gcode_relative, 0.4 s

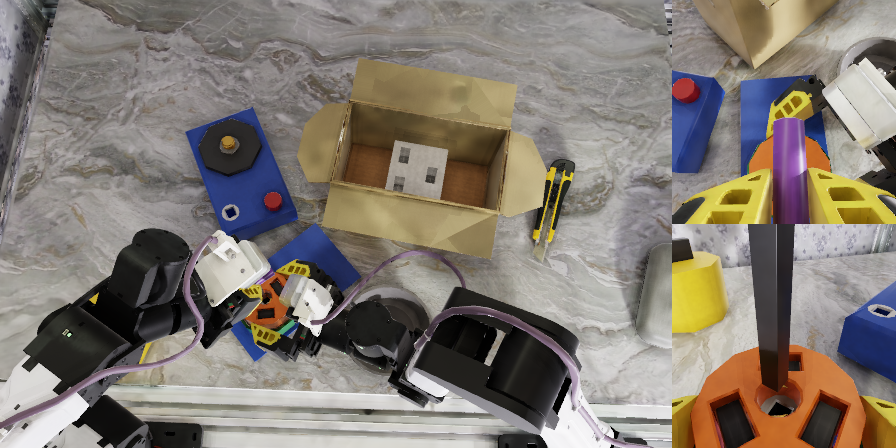R 202 116 57, 37 91 -19, 93 -38 -1, 78. L 200 134 158, 43 -56 -71, -79 -61 0, 16. Camera -3 -5 935, 35 3 -94, 4 -100 -2

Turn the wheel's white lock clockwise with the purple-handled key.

T1 G91 G1 X0.0 Y0.0 Z0.0 A0.0 B0.0 C0.0 S37.0
T2 G91 G1 X0.3 Y0.0 Z-9.7 A0.0 B0.0 C0.0 S0.0
